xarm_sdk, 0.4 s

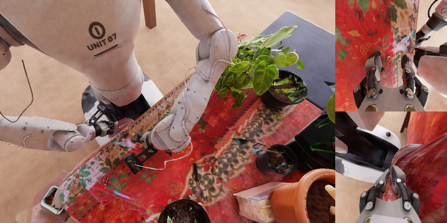R 89 -101 -77, -16 67 -72, 94 33 10, 6. L 280 -50 29, -32 -46 -83, -90 -14 42, 51. Camera 482 -38 734, -35 22 -91, 54 84 0
right.set_servo_cartesian([88.5, -100.7, -77.4, 172.0, -43.1, 115.1])
right.set_gripper_position(39)
left.set_servo_cartesian([280.1, -50.3, 29.4, 153.0, -21.6, -70.6])
left.set_gripper_position(363)

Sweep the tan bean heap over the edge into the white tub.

right.set_servo_cartesian([87.2, -97.1, -77.0, 172.0, -43.3, 115.2])
right.set_gripper_position(0)
left.set_servo_cartesian([222.7, -62.0, 25.2, 152.6, -21.5, -73.4])
left.set_gripper_position(369)
